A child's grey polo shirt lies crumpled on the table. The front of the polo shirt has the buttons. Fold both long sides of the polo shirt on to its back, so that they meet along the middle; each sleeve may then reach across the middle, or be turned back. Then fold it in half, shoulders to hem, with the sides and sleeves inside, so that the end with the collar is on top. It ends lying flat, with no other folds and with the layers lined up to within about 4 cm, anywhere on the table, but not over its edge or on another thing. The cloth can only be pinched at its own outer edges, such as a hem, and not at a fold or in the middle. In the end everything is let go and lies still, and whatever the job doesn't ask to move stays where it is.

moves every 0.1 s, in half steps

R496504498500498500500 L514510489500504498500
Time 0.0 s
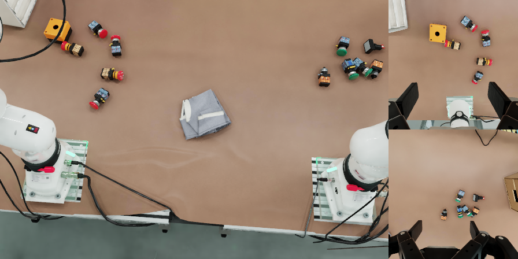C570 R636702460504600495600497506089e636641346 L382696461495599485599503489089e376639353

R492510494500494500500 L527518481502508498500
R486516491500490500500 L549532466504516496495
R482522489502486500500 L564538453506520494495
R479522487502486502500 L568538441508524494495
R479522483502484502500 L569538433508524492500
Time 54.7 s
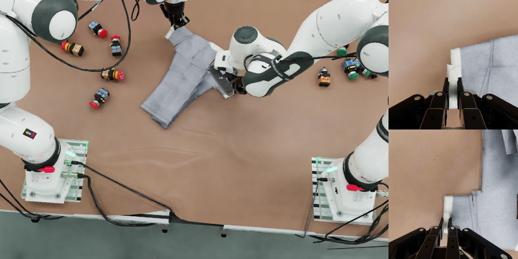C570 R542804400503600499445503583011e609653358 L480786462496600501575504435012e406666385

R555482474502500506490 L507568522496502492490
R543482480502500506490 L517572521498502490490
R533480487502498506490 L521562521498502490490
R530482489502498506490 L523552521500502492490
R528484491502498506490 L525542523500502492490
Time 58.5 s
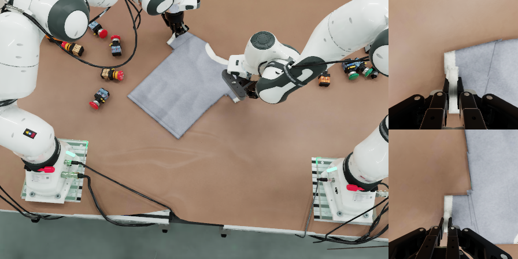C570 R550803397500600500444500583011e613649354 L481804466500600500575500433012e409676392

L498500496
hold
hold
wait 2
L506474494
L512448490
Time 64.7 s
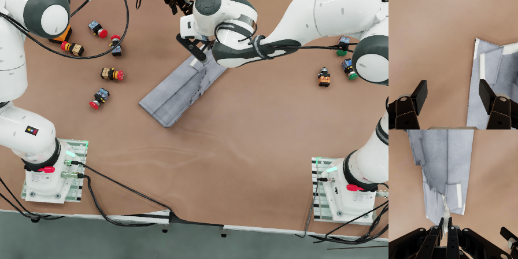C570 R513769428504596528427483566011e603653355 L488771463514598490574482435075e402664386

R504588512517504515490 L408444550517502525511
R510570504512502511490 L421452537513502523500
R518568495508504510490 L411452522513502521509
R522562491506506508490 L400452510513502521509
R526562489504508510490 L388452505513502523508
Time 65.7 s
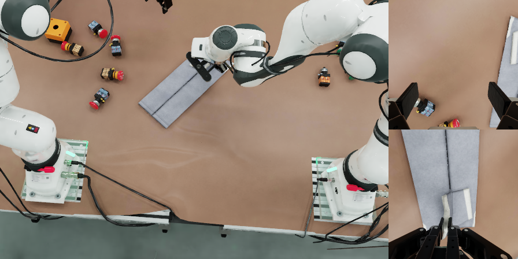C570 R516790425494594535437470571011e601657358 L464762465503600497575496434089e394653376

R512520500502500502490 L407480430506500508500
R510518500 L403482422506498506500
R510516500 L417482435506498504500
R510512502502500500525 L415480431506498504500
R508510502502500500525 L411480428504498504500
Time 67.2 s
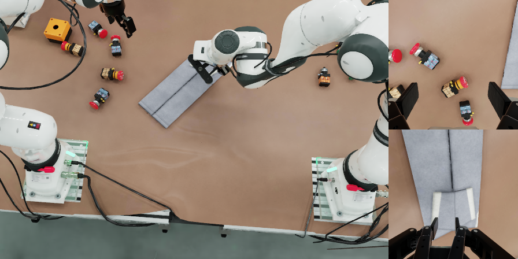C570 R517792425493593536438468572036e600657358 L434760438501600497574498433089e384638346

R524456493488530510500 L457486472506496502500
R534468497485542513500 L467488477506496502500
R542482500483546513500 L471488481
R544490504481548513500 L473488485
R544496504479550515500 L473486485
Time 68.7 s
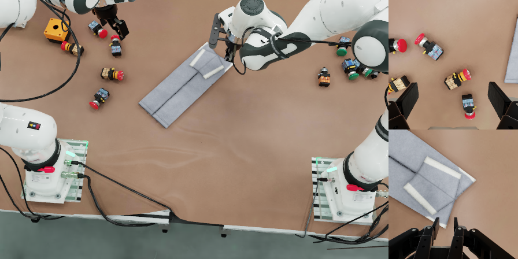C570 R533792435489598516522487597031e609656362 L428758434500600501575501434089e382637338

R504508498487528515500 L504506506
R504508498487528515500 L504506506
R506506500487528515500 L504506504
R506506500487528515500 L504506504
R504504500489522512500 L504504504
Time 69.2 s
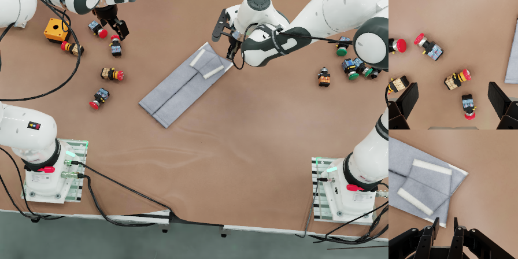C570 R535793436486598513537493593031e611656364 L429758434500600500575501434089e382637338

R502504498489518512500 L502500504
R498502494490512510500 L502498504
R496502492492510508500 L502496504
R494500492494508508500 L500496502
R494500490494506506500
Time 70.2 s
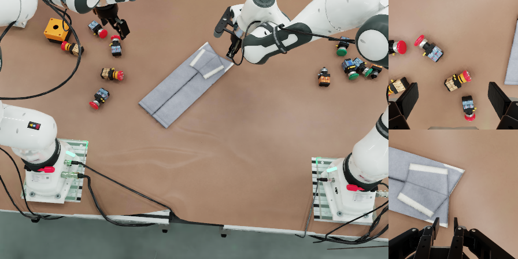C570 R536793436482598510547500588031e613656365 L429758435500600501575500434089e382637339

hold
hold
hold
hold
hold
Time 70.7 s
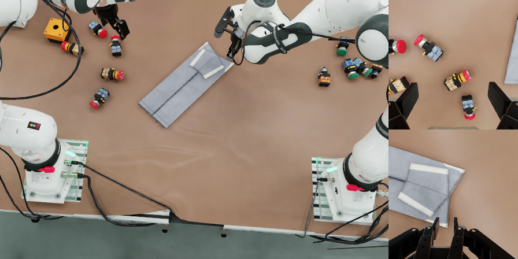C570 R536793436482598509546500589031e613657365 L429759435500600500575500434089e382637339

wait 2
R498516494500502500500
R498528492500504500500
R498536488500506500500
R498538490500506500500
R500534494502508498500
R500528498502506498500
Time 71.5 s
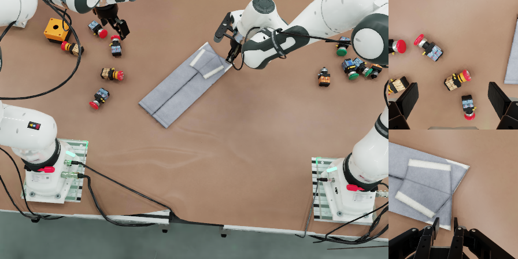C570 R535799434480598509547502588031e612659367 L429759435500600500575500434089e382637339

R500522500502506498500
R500518502
R502518504
R502516504
R502512504
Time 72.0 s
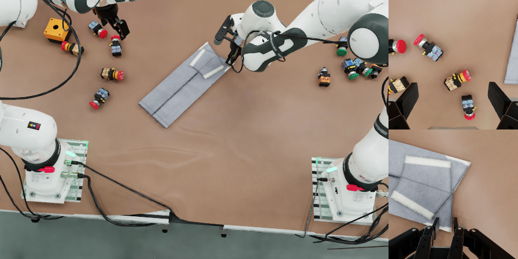C570 R535803433480598508548502588031e611661369 L429759435500600500575500434089e382637339

R500508504
R500504506504502496500
R500502506504502496500
R500500506504502496469
R500500506504502496469
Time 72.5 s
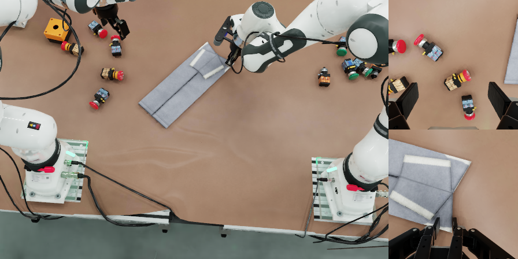C570 R535803433480598509549502587029e610661369 L429759435500600500575500434089e382637339

R500500506504502496471
R504502502502502496487
R504500502500500498488
R504500500500500498488
R504500500
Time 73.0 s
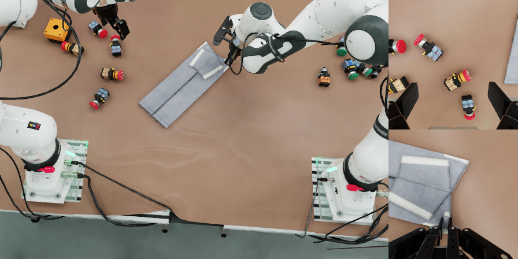C570 R535803434481598511549500587012e609661368 L429759435500600500575500434089e382637339

hold
hold
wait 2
R494478488500502492490
R485456481499504486490
R470418463503506476490
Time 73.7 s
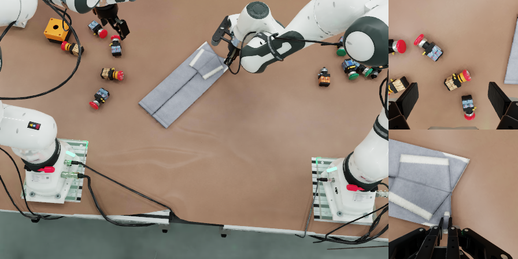C570 R535802433486599510551498586012e608660366 L429759435500600500575500434089e382637339

R456384452505508470490
R444360442509508470490
R437352437511510474490
R435360435511510480490
R437374435511510484490
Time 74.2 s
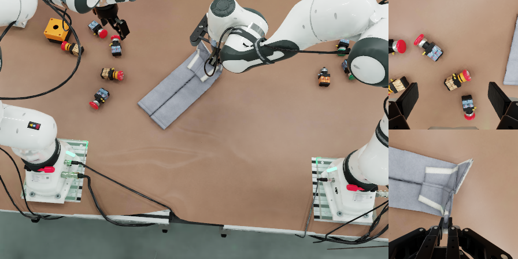C570 R525782422505599514554486583012e603653353 L429759435500600500575500434089e382637339

R435390433511508486490
R431400429511508486490
R429420429509508488490
R429436431510508492490
R431448437508506494490
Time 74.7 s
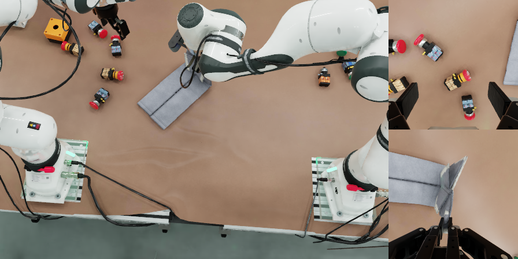C570 R513765408517597520557474578012e599650344 L429759435500600500575500434089e382637339

R431468439508506494490
R427486439508504492490
R432502447506504494490
R428524447506502494490
R426540447506502494490
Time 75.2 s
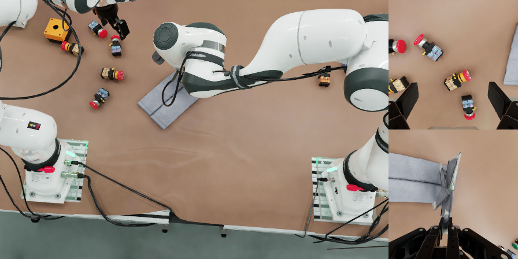C570 R503760395524594526559465573012e592653341 L429759435500600500575500434089e382637339

R434540457504502496490
R434548453506502494490
R432550451506502494490
R440544458504500496490
R436550455504500496490
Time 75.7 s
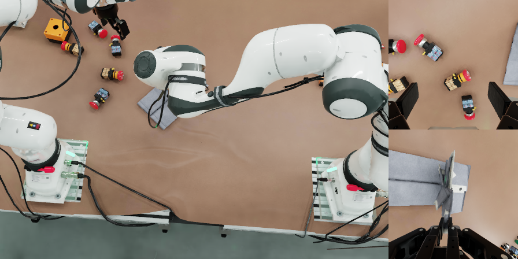C570 R494769386529591531558458570012e582661340 L429758435500600500575500434089e382637339

R436556455506500494490
R449542468504500496490
R447550466506500494490
R447556466506500494490
R455544474504500496490
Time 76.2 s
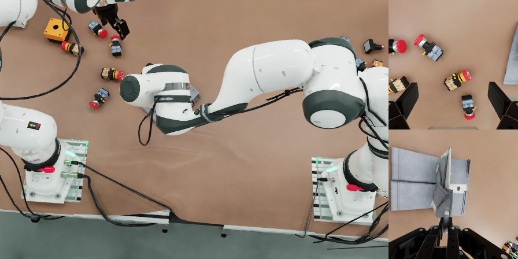C570 R488777379533588535557452567012e574670338 L429758435500600500575500434089e382637339

R455548470504500496490
R457544472
R459538474502500498490
R459534474
R463530478502500498490
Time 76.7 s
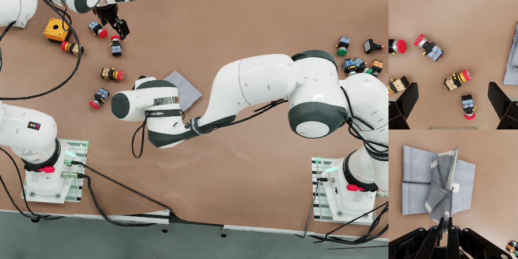C570 R483784374535586538556448564012e568678335 L429758435500600500575500434089e382637339

R467526479
R469522483
R471520483
R475516487
R477516487498500500490
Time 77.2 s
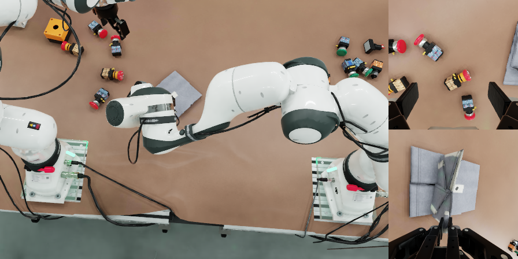C570 R480787372536585539556447563012e565683334 L429758435500600500575500434089e382637339

R477516487
R477518485
R479516487498500500530
R482514489498498500530
R484512491498498502530
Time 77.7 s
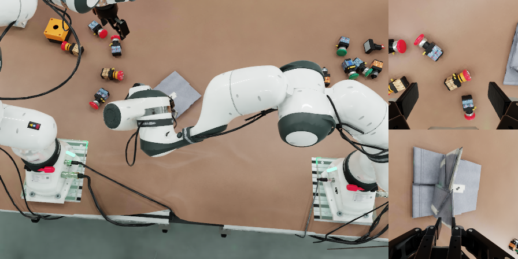C570 R479788371537584539556446562029e563685333 L429758435500600500575500434089e382637339

R486510493498498502519
R488508494498498502506
R488508494
R488508494
R490508494
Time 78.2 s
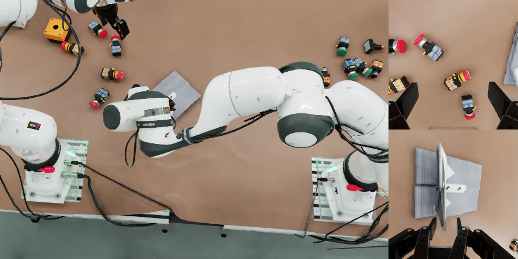C570 R478788370537584540557446562042e563686333 L429758435500600500575500434089e382637339

R492506496
R494504498
hold
hold
hold
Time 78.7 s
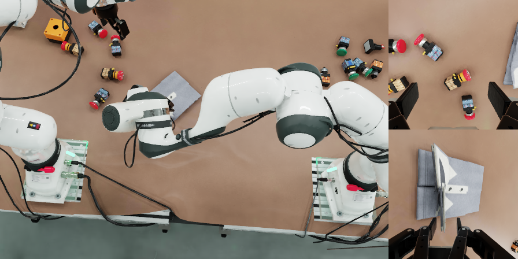C570 R477789370536584540557446563042e563687333 L429758435500600500575500434089e382637339

hold
hold
hold
hold
hold
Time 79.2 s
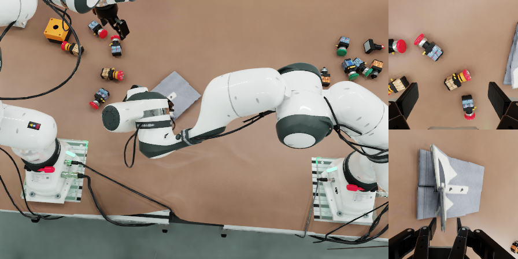C570 R477789370536585539556447563042e563687332 L429758435500600500575500434089e382637339

R494476490
R485452481
R487414471498500498513
R494382460498502498513
R510372462498502498532
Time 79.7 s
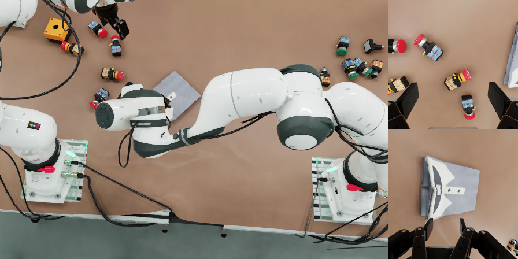C570 R474781368535585540556447564055e563686331 L429758435500600500575500434089e382637339

R527372467498502498520
R539390474498502496529
R545410480498502496516
R545442482498502496514
R543462482498502494500
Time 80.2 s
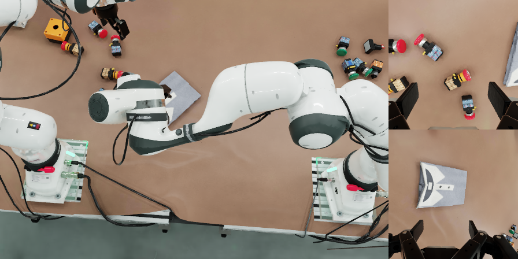C570 R474761366534585540557447564087e566677329 L429758435500600500575500434089e382637339

R539480482498502494500
R535490485496504494500
R531494485496504496500
R529492487496504496500
R527492487
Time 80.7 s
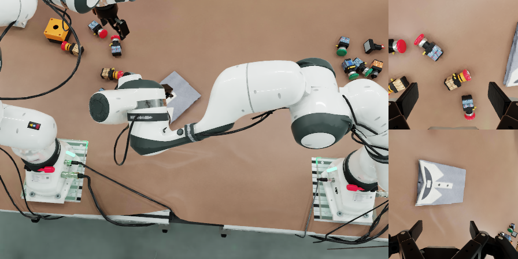C570 R476761365535585540556447564088e567676329 L429758435500600500575500434089e382637339

R527490487
R526490491
R520492493
R512496498
R506500498
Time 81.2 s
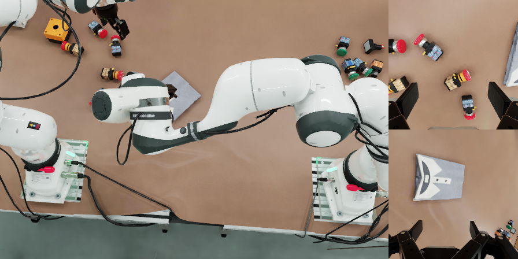C570 R479759364536585538556447564088e569673329 L429758435500600500575500434089e382637339

R500504498
R496506498
R494506498
R492504500
R492504500
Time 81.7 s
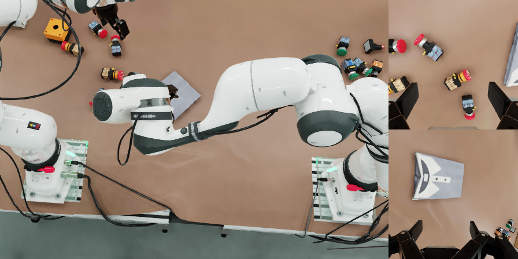C570 R480759364537585538556447563088e569673329 L429758435500600500575500434089e382637339

R492504500
R492504500
R492504500
R492504502
R494502502
R494502502
R496502502
R496502502
R496502502
R496502500
R496502500
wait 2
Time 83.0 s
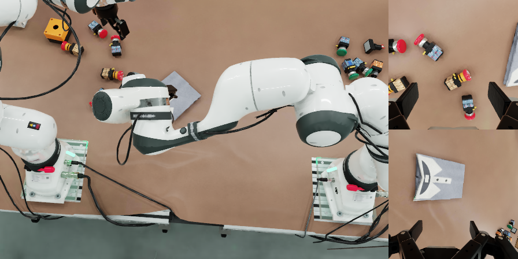C570 R479760364536585538557447563088e569673329 L429758435500600500575500434089e382637339

hold
hold
hold
hold
hold
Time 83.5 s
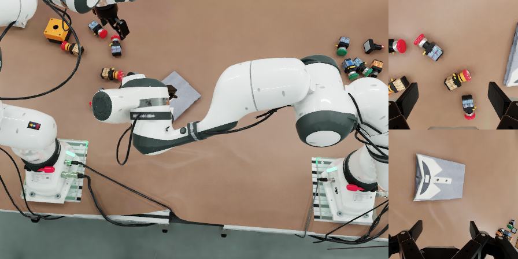C570 R479760364536585538557447563088e569673329 L429758435500600500575500434089e382637339

done
